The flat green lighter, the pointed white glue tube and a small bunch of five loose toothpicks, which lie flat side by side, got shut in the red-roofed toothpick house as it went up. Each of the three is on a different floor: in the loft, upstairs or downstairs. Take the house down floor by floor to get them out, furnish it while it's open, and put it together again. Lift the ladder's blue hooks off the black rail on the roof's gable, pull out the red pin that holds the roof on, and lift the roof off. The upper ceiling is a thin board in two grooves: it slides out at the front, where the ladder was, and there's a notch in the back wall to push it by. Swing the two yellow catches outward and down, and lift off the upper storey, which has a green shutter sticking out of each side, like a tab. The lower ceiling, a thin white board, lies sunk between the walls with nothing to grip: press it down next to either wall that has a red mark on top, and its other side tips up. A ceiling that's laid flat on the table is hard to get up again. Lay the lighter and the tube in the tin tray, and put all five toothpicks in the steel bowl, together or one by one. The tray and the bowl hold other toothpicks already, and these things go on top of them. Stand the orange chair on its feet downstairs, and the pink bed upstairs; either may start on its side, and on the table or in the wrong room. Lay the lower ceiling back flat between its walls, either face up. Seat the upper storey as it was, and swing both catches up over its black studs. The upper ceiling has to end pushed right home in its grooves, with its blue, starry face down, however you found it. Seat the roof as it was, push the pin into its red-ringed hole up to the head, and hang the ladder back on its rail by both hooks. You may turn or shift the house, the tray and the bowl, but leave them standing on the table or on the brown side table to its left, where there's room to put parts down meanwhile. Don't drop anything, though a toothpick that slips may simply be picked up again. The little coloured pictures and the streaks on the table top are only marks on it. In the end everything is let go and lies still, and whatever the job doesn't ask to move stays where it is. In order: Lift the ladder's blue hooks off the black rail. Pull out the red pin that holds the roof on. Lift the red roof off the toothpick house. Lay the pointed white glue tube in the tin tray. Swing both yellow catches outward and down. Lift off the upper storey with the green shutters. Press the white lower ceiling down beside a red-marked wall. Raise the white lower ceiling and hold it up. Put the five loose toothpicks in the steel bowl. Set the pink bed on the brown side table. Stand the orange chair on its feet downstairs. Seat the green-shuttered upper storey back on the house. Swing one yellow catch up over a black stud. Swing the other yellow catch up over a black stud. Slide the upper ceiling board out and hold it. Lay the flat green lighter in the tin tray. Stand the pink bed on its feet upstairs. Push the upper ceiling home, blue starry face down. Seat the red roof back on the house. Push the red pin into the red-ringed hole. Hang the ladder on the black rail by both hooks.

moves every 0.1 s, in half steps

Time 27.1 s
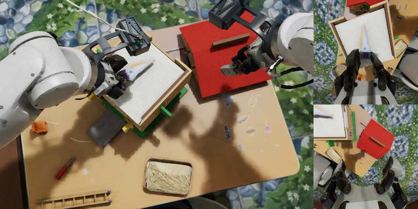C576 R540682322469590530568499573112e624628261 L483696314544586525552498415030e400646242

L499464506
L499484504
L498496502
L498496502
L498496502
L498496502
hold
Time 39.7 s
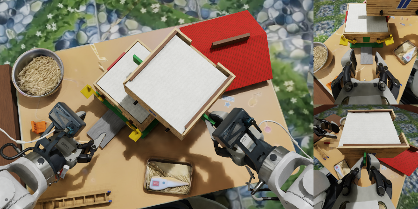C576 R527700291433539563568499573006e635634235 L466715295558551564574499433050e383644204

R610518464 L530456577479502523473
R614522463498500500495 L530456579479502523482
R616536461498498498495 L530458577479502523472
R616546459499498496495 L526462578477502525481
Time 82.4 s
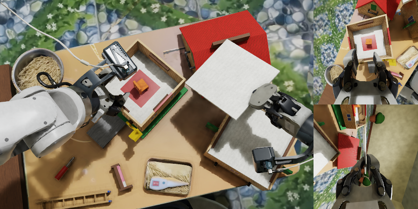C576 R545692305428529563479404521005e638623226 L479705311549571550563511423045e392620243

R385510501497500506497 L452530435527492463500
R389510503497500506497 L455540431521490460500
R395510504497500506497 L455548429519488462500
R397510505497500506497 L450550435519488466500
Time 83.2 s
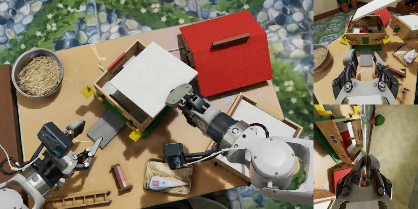C576 R504698307428529563484405525005e623655248 L465716290565525572574501433046e383636222

R443508505e458552515
R482502502
hold
hold
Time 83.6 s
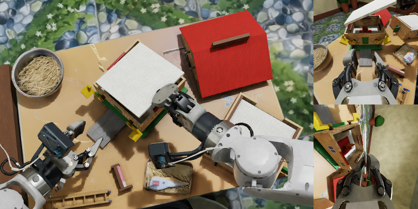C576 R499698307427528563485405526005e618661250 L465716290565525572574501433046e383636222

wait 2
R500516500498500502497
R498532500
R498536500
R498530498
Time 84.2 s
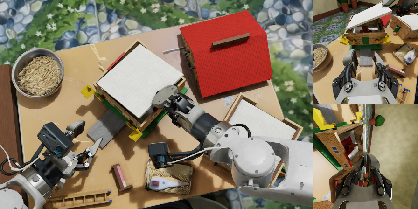C576 R499703307427528563486405526005e617662250 L465716290564525572575501433046e383636222

R502516502
R505508507
R501508504507498495497
R499514504516496488497
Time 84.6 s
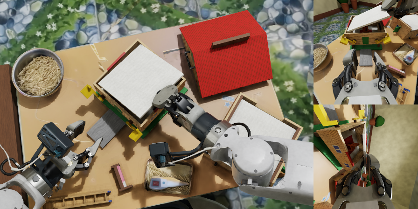C576 R499705308427528563483404522005e617663250 L465716290564525572575501433046e383636222

R494520503511496491497
R491520505
R494512503500500502514
R498504500500500502509
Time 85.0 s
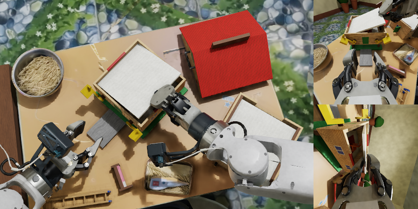C576 R498708309427527563481404519010e615664251 L465716290564525572575501433046e383636222

R500502498500498500505
hold
hold
hold
R516498486
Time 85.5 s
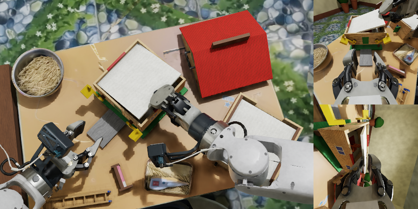C576 R499708309427527563481404519013e616664250 L465716290564525572575501433046e383636222

R530494474
R521496477
R517494480
R519488478
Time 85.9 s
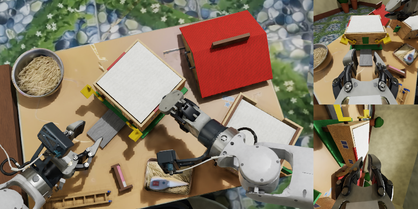C576 R504707305427527563481404519013e620661248 L465716290564525572575501433046e383636222

R519490476
R515490480
R512492485
R510494487
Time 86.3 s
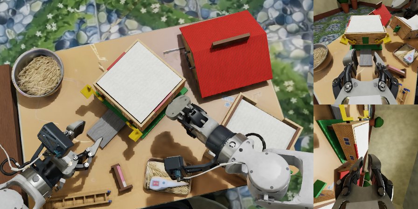C576 R507705302427527563480404519013e623658246 L465716290564525572575501433046e383636222

R510494487
R510496487
R510494489
R507496491
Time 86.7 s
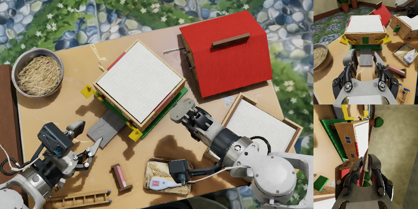C576 R509704300427527563480404519013e625656244 L465716290564525572575501433046e383636222

R503496492
R499498494
R499500496
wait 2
R544502475490502511500
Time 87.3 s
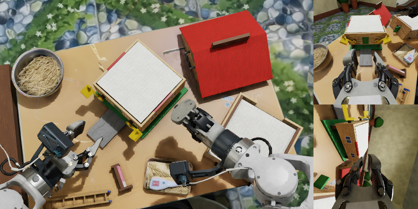C576 R510703299426526562483404520013e626653243 L465716290564525572575501433046e383636222

R589502451483504520500
R617514437477504521500
R620512433477504523500
R624514434477504523500
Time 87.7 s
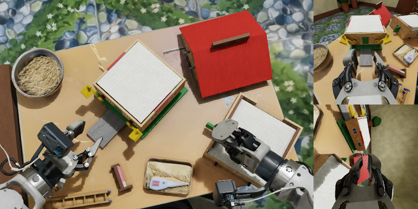C576 R532703287423520561502406534013e635637233 L465716290564525572575501433046e383636222

R626516434475504523500
R621518439477504521505
R612516444479504519505
R599522451478504517505
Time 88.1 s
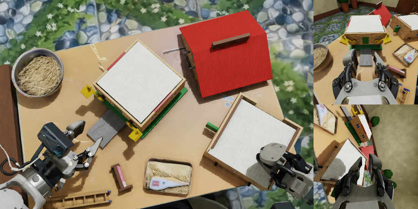C576 R555705275421516560519415548017e638623227 L465716290564525572575501433046e383636222

R588524457476506515500
R577530464465508518500
R573538467457510521500
R560542474445512521500
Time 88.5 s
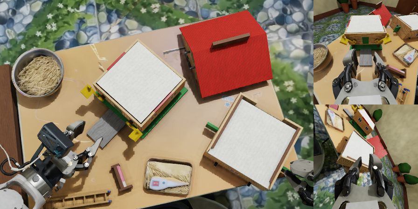C576 R570712268422521559535435568019e638620226 L465716290564525572575501433046e383636222

R549546478435512522500
R542544487437512522505
R540546491439514520505
R535546495441514520505
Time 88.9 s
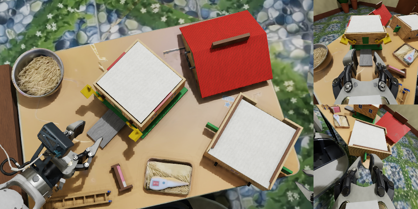C576 R578721264423536553549480585023e638619226 L465716290564525572575501433046e383636222

R533546494441512520500
R520526501468506510500
R507508505494502501500
hold
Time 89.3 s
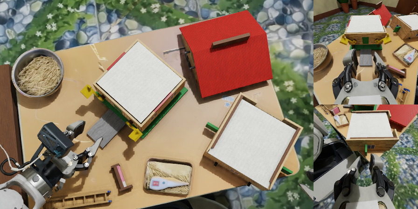C576 R581726263423541548553501585025e638621227 L465716290564525572575501433046e383636222

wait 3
R486508516502500500500
R470518528504500501500
R462518529
R467516524
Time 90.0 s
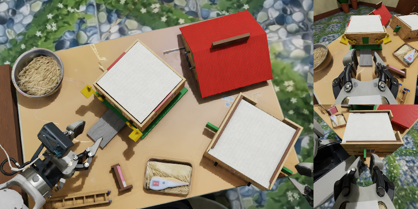C576 R575729267423540549553500585025e638625228 L465716290564525572575501433046e383636222

R478510515
R484506512
R491504507
R493502505
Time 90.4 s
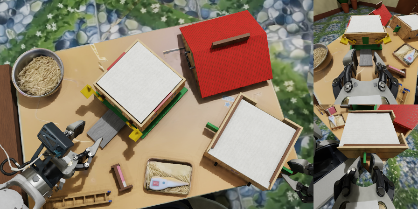C576 R572730269422540549553500585025e638627228 L465716290564525572575501433046e383636222

R497500504500500500476
R497500504500500500476
R500498502500500500487
R500498502500500500495
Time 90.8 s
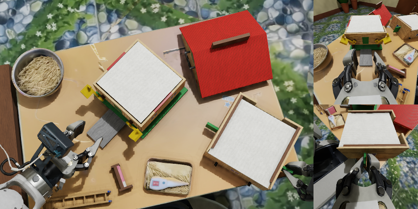C576 R572731269422540549553500585006e638627228 L465716290564525572575501433046e383636222

R500500502500500500495
R500500502500500500495
R500488500
R500476500
R498456502
R498444502
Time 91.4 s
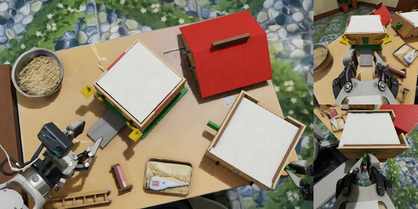C576 R573725269423541549553500585006e638623227 L465716290564525572575501433046e383636222

R498462502
R498486500
R496498499
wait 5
R458474515502504502495 L498500498
